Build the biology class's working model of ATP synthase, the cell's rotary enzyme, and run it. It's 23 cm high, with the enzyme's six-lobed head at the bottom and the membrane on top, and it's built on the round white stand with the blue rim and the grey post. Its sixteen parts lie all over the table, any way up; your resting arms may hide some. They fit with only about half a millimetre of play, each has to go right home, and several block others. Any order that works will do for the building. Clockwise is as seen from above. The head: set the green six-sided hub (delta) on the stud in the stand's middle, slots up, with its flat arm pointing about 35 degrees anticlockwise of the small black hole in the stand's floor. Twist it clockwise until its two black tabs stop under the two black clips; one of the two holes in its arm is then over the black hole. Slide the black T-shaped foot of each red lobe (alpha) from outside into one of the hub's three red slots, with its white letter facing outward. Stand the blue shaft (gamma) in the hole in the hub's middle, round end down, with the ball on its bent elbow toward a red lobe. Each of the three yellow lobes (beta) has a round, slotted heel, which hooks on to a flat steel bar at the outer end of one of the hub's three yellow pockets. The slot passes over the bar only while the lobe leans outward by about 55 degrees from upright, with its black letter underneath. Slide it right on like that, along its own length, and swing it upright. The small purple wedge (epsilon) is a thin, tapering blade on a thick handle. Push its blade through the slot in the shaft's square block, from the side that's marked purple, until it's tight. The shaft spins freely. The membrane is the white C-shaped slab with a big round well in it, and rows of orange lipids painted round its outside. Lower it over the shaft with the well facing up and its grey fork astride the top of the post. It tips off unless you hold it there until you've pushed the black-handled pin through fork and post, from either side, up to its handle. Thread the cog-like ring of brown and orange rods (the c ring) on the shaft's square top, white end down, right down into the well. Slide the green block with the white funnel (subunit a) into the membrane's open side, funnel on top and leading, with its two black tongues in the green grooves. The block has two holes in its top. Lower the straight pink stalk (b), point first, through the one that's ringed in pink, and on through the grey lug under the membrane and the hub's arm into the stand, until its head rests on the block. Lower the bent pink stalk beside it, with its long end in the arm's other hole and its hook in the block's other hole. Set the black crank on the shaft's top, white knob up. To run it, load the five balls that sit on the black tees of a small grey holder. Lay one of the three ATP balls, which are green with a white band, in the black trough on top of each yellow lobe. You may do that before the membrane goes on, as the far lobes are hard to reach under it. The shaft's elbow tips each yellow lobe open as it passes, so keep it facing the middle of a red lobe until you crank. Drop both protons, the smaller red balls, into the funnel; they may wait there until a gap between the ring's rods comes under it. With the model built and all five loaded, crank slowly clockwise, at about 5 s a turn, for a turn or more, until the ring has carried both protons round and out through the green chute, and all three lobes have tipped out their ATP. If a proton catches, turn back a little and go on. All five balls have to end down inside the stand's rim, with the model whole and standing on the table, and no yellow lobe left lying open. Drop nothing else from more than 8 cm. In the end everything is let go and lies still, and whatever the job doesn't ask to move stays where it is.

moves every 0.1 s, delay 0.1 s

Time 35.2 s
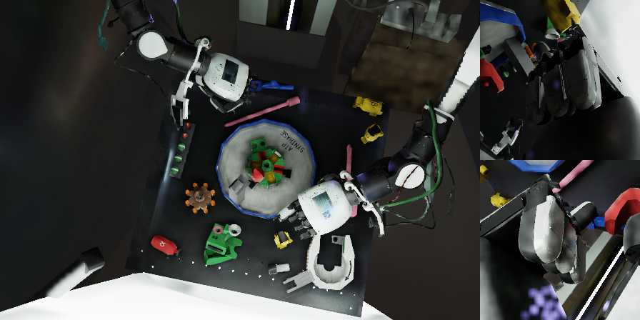C575 R493781361506598517405501531030 L533777299451576542423485438089

R500505501
R500503500501500501485
R500502500501500501485
R500500499500500500490
hold
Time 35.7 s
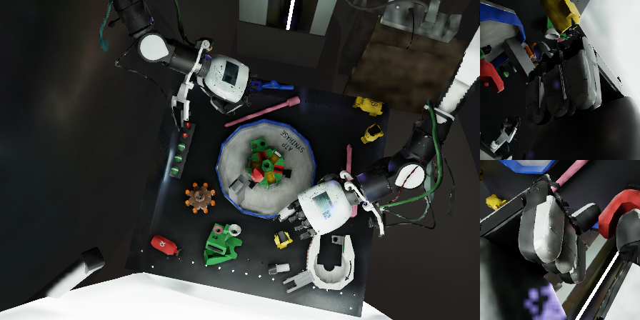C575 R493782362505598519405499531016 L533777299451576542423485438089

hold
hold
hold
R500500499499500500485
R500500500499500500485
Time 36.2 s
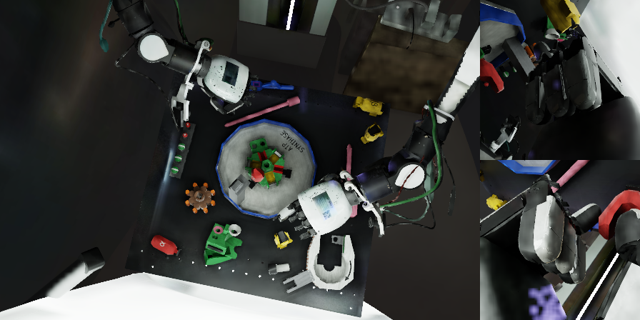C575 R493782362505598518405500531014 L533777299451576542423485438089

R500500501500501500490
R500500501500500500491
R500500500500500500491
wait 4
R500490500
R500480500
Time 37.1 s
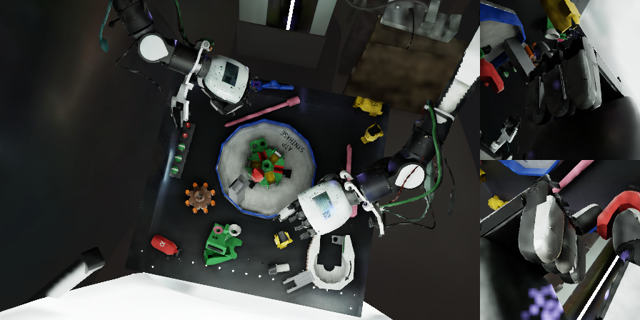C575 R493782362505598519405499531013 L533777299451576542423485438089

R500473498
R499471497
R498482498
R499491497
R499498500
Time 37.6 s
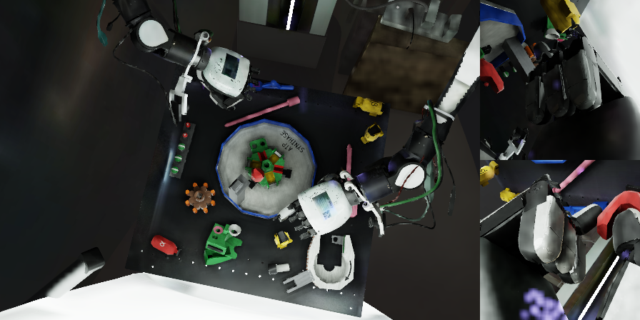C575 R493772361506598518405500531012 L533777299451576542423485438089

hold
hold
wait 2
R507496492499499499491 L510494497499497500500
R514493485498498497491 L519487494499495499500
R526493469496496496491 L538484485499488499500
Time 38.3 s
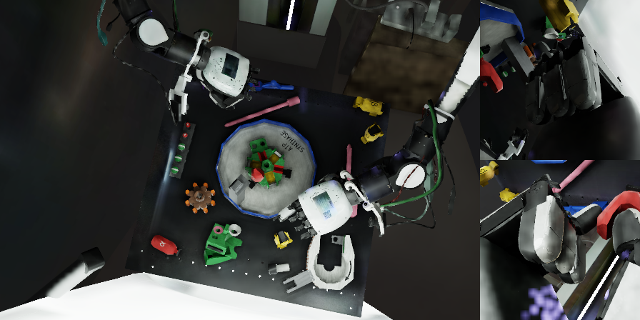C575 R494771360506598517405500531012 L534777299451576542424485437089

R534495458496495496491 L553483475498481499500
R537494448495495496491 L562483474501473500500
R538493445496496496491 L564485478504469501500
R540493447497497497491 L535495511511477502500
R543494449497497498491 L506505541517487503500
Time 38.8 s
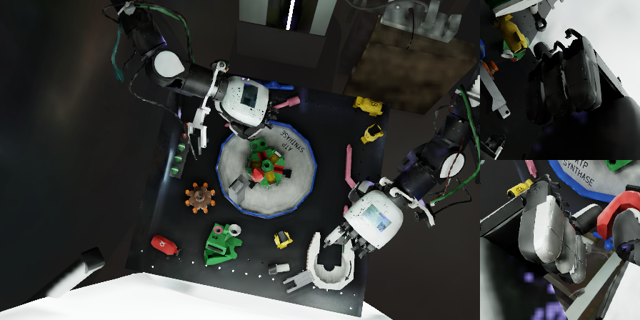C575 R506768337511599511404508528012 L558769290436573521456488411089

R548495457498496499491 L491516559519497501500
R550496464498495499491 L490521563517502498500
R551506470501495501491 L502520549513502496500
R550516474504496502491 L509515536510500496500
R540525483505497503491 L509507517504499497500
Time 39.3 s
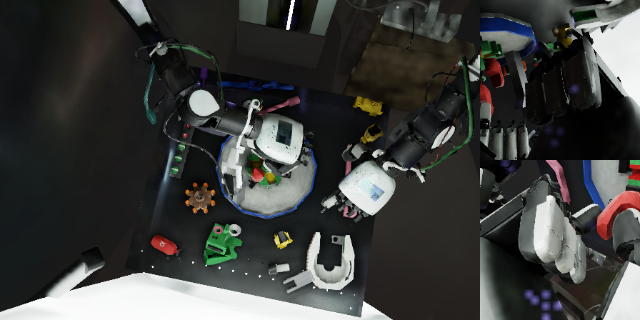C575 R524768319511599511403508525012 L554778314436566539457511411089

R531530494505498504491 L506502506
R520526501505498503491 L502499501
R513519502503499502491
R506509500
R503503500
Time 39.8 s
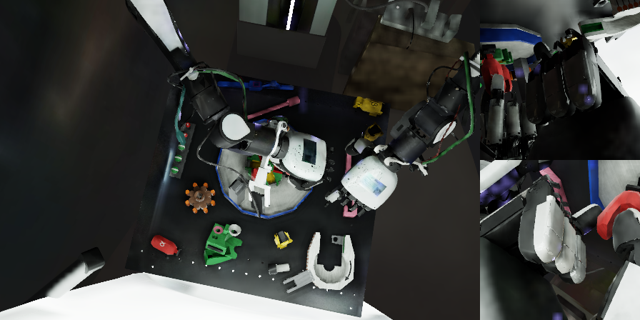C575 R532778318507598518403502523012 L555779316437567539458513410089

hold
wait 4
R498501498500498500491
R497502498500495500491
R496502499500496500491
R496501502
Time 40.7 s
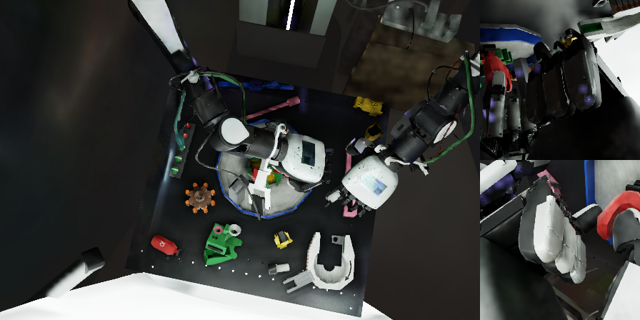C575 R531779317505598518402502520012 L556779316437567539458513410090

R495501502
R494500502
R492500502
R492500502
R491500502
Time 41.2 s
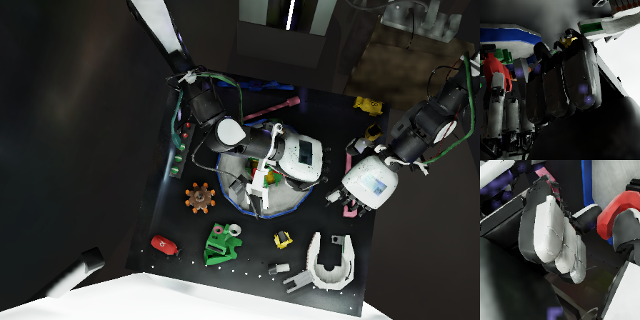C575 R529779318506598518402502519012 L556779316437567539458513410090

R490501501
R491501501
R492500501
R494500501
R496500501
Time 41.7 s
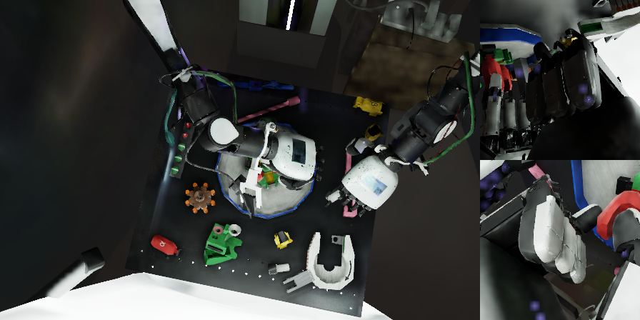C575 R526779319506598518402502519012 L556779316437567539458513410090

R497501500
R498501500
R498501500
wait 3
R499500500500500500514
hold
hold
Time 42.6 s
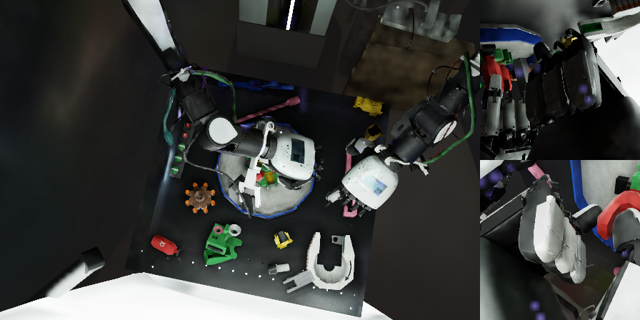C575 R526779319506598518402502519015 L556779316437567539458513410090

R500500500500500500496
hold
hold
hold
hold
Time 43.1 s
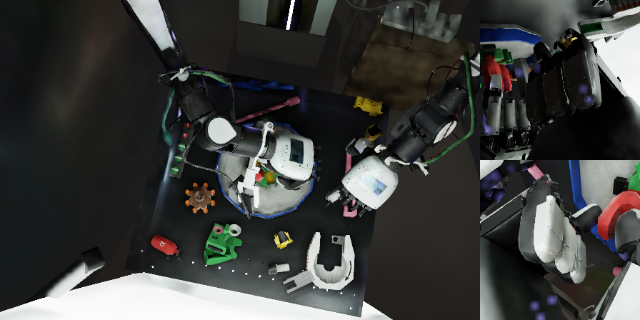C575 R525779319506598518402502519015 L556779316437567539458513410090

hold
R501500500500500500486
R500500500500500500486
R500500500500500500490
R500500500500500500490
R500500500500500500490
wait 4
R499500500500500498490
R498501500
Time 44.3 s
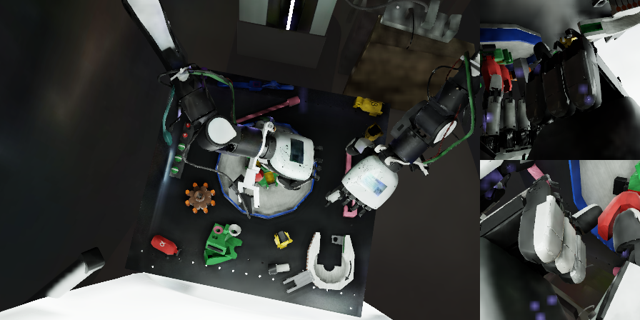C575 R526779319506598517402503518013 L556779316437567539458513410090

hold
R499500499501500501491
R499500499501500503491
R499501499501500503491
R498501500500500501491
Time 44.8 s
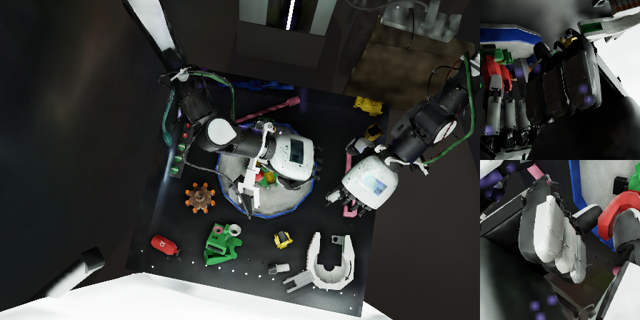C575 R525779319505598519402502519013 L556779316437567539458513410090

R498500500499500499491
R498500500
R497500500
R498500500
R498500499
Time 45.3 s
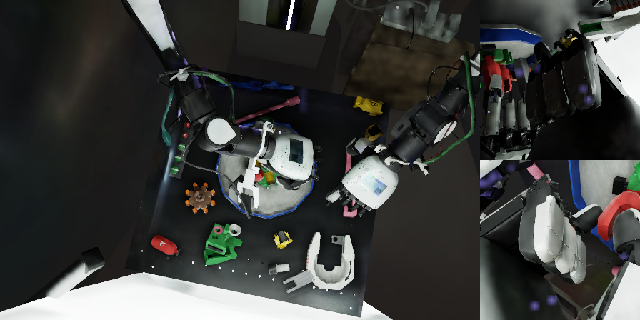C575 R525779319506598518402502519013 L556779316437567539458513410090

R498500499
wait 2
R499500500500500500516
R500500499500500500516
R500500499500500500512
R500500499500500500508
R501500500500500500506
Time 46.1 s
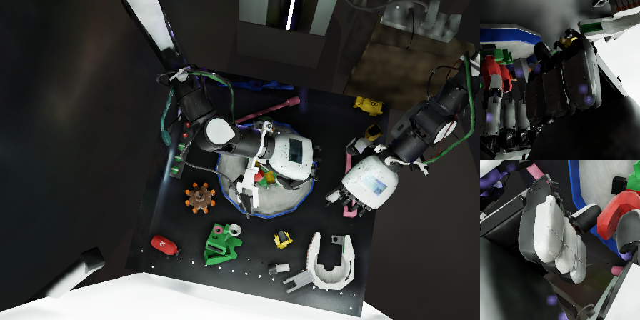C575 R525779319506598518402502519018 L556779316437567539458513410090

R501500500500500500505
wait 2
R500494499
R500488498
R500478497500500499520
R501469495499500498520
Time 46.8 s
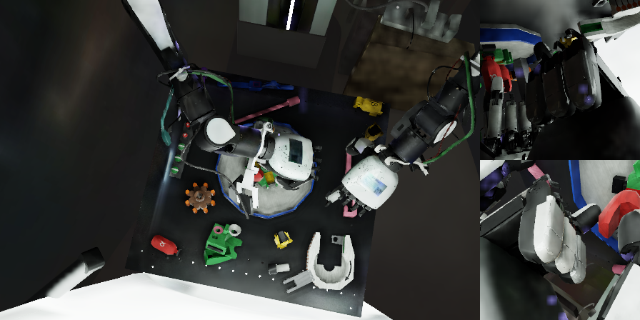C575 R524777318505598519402502519021 L556779316437567539458513410090

R505454491496504489517
R509443488494508480511
R504439480495515473508
R495441472498521471506
R481450464502526471505
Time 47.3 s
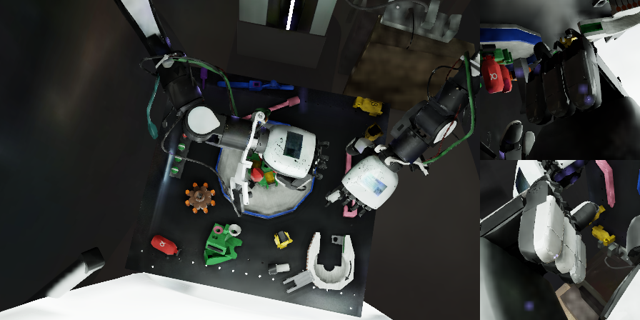C575 R529753312534593509410530530034 L556779316437567539458513410090

R470458458504529472505
R459474456507531475500
R452486456509532478500
R446500460512531482500
R444508464514529484500
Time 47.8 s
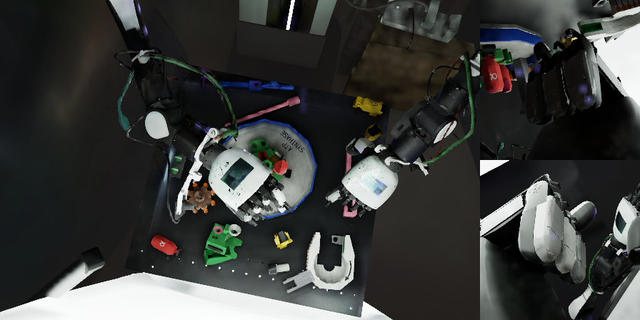C575 R511737289571569486459557571035 L556779316437567539458513410090

R443518470515527487500
R443524474515526488500
R445531480516525489500
R447536484516523490500
R450541490517521491500
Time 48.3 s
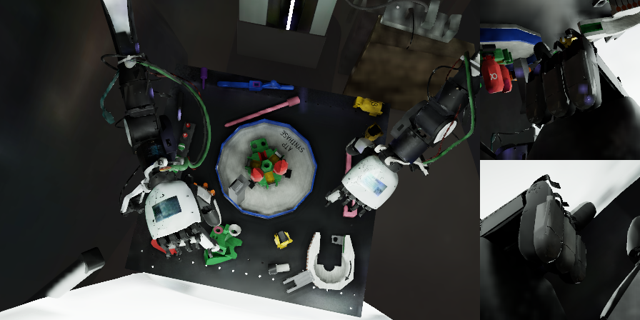C575 R487746278574561470501543590035 L556779316437567539458513410090

R452545493517520492500
R458549499518519492500
R463553502517517492500
R471555505516515493500
R475558507515513496500
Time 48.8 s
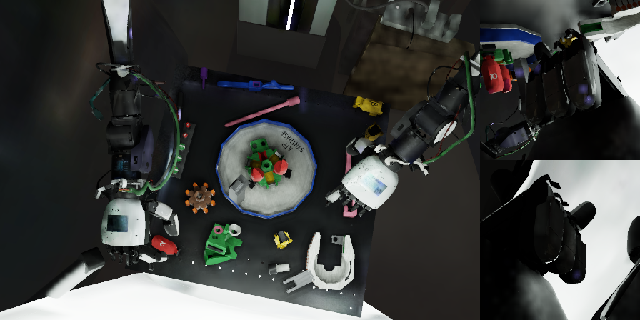C575 R463768276570561463536515592035 L556779316437567539458513410090

R488545506511508497500
R497533505507504499500
R504517502503501500500
R505507500
R504502499
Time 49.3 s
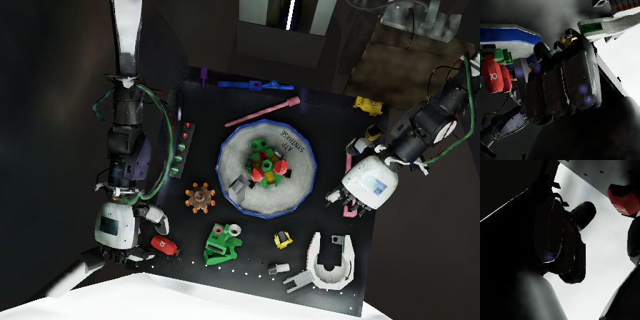C575 R457785279567565465546501589035 L556779316437567539458513410090

R502500499
hold
R502500500
hold
R505505498
R507509497
R508509497
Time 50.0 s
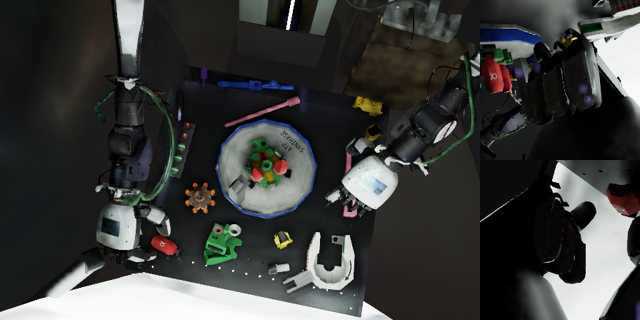C575 R458785278567564463546502589035 L556779316437567539458513410090

R508510498
R507509498
R505509498
R505508499
R504507499
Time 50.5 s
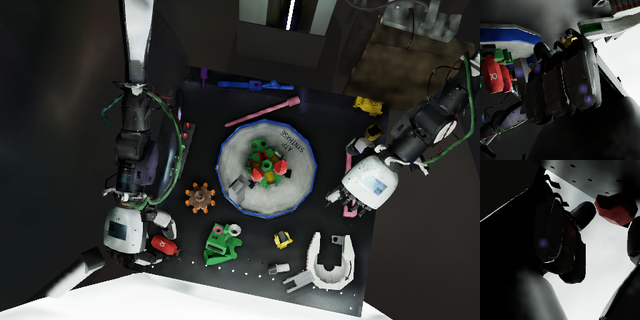C575 R460788277568564464546502589035 L556779316437567539458513410090

R505507498
R504506499
R503505499
R502503500500500500491
R500502500500500500491
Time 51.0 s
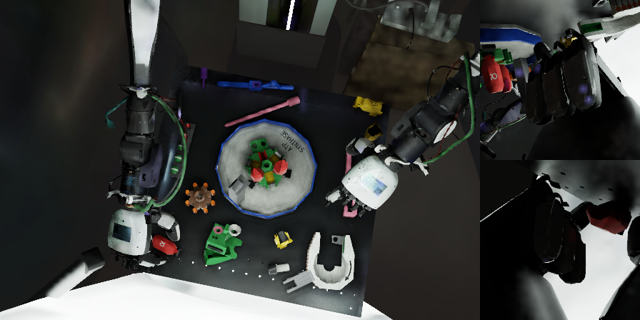C575 R462791276568564464546502589035 L556779316437567539458513410090

R500501500500500500494
hold
hold
hold
hold
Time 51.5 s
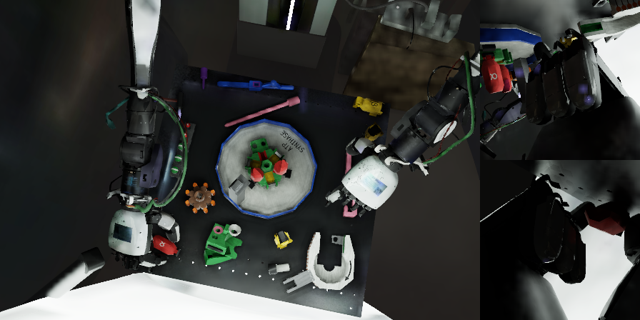C575 R462791276568564464546502589031 L556779316437567539458513410090

R500500501500500500471
R500500501500500500471
R499500500500501500477
R501500500500500500477
R501500500500500499477
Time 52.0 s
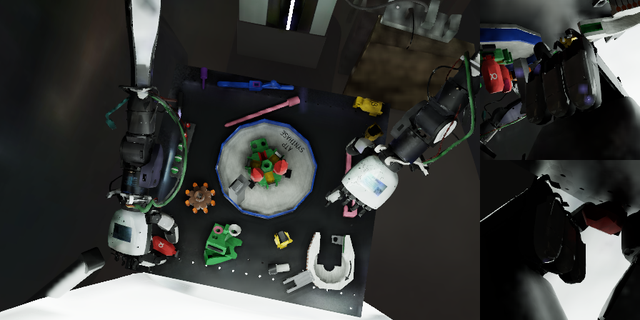C575 R462791276567564463546502589026 L556779316437567539458513410090

hold
hold
hold
hold
R500490500
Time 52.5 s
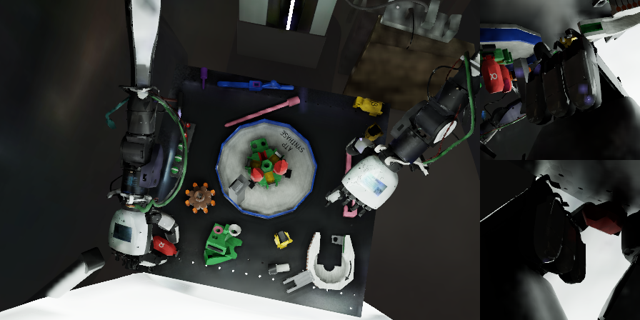C575 R462791276568564464546502589026 L556779316437567539458513410090

R500480500
R499473500
R498467498
R496477499
R496487499499501497490
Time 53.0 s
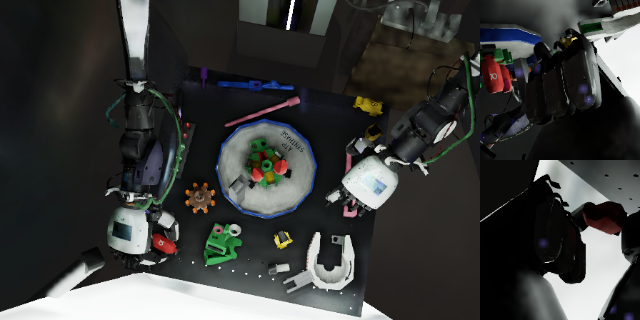C575 R462782276567565464546502589026 L556779316437567539458513410090

R497497500
hold
hold
hold
R496495503498497507490 L495493502495505500500
R492490506495494513490 L491486504490510499500
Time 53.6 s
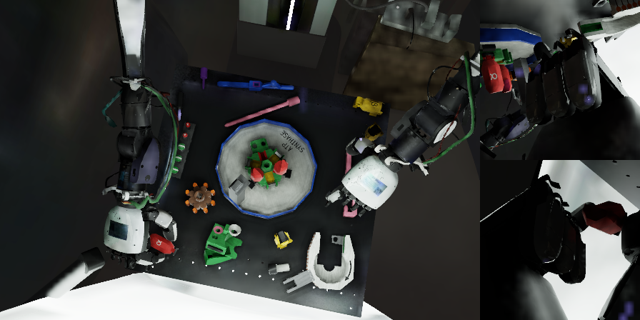C575 R462781276567565465545502589026 L556779316438568539457512410090

R486486511493488523490 L482478508482517498500
R480487516492483532490 L475473509476522498500
R481483519490480536490 L470474512474524499500
R484480520488478536490 L468478512473525498500
R492477522487477534490 L467487512474524497500
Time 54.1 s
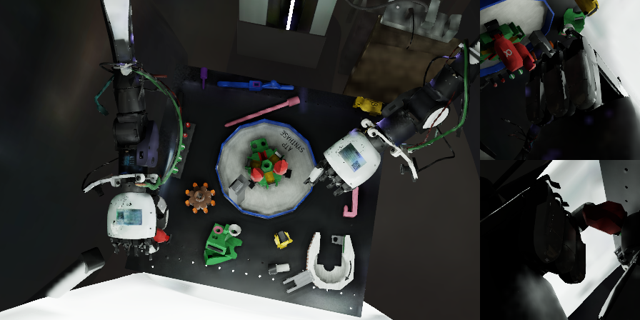C575 R458775283536588469506531595026 L546769320457586527427483434090

R496476524486476533490 L465492512474524497500
R505474527485474530490 L469499512481519498500
R511474530485473530490 L472503513487515499500
R521475535485471528490 L483503508494508500500
R529476539485470526490 L492502505499504500500
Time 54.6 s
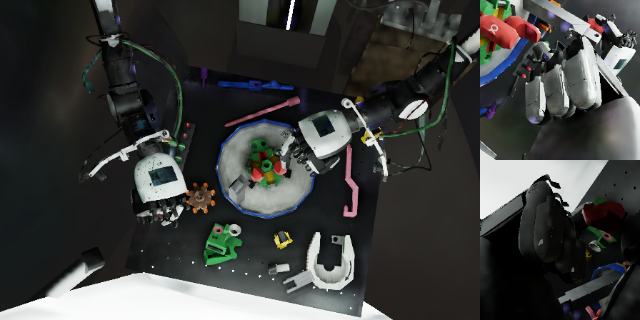C575 R464765296504590456446539574026 L535768323465593508411470464090

R537481544485469523490 L497501502
R542485547486468521490
R546496547488468519490
R548503544490469517490
R549517541493470516490
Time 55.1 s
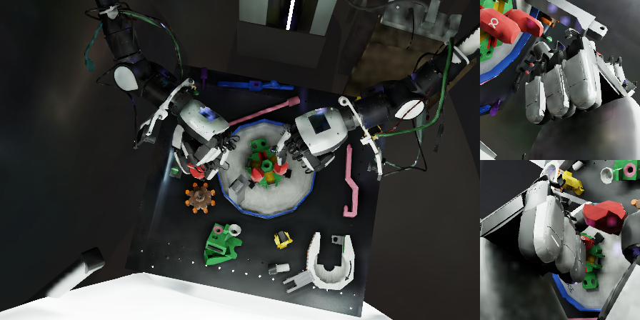C575 R485761316502578438406523525026 L534768324466593509411471465090

R551525538494469514490
R549533534496471513490
R549538533498472511490
R541533527500478507490
R534527521501483505490
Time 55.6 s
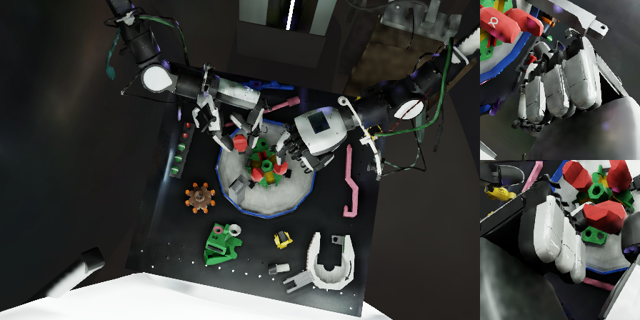C575 R506775332515576437402502480026 L534768324466593510411471465090

R524519514501489503490
R518513510500492502490
R510507505500496501490
R505503502
hold
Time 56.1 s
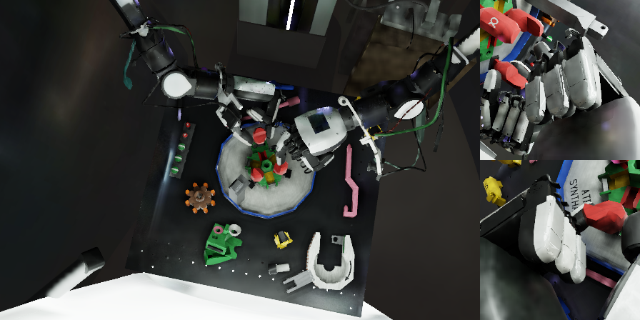C575 R512780336519577439405499469026 L534768324466593510411471465090

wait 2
R500504498
R500507497
R500508497501500500490
R501508497
R502507497
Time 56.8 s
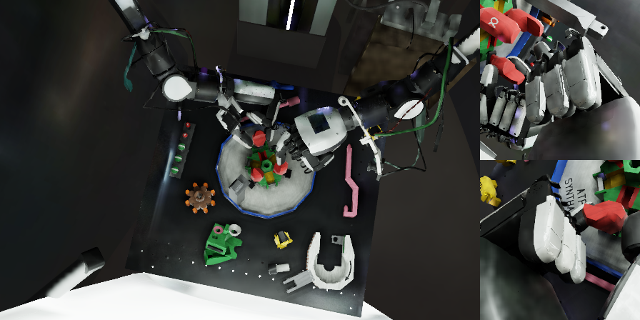C575 R512782335519577439405499469026 L534768324466593510411471465090

R502508497501500500490
R502506498
R501503500
hold
hold
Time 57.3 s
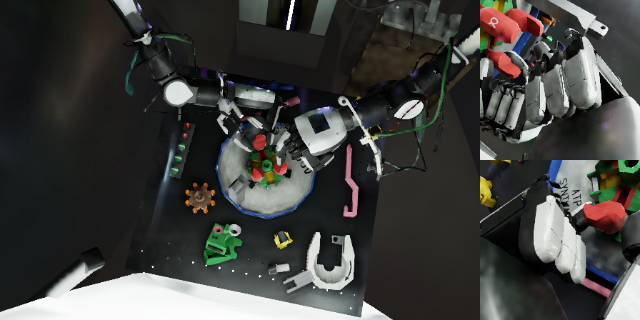C575 R512784334518578440405499469026 L534768324466593510411471465090

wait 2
R501500501
R502500498
R502500496
R503500494
R503500493
R503500492
R502501492
R502501491
